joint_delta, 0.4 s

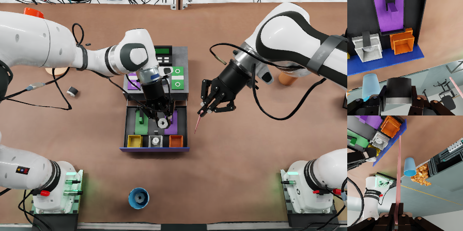R joints 9 -27 34 -138 68 101 67, 158 -61 385, -49 59 -64, -77 -64 0, 7. L joints -12 18 -38 -124 -37 112 -22, 189 67 191, -71 -26 -65, 5 -95 32, 40. Camera -99 22 1033, 36 1 -93, 0 -100 -1

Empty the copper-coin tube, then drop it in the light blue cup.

R494550547557496540538493 L476579501493414577395460
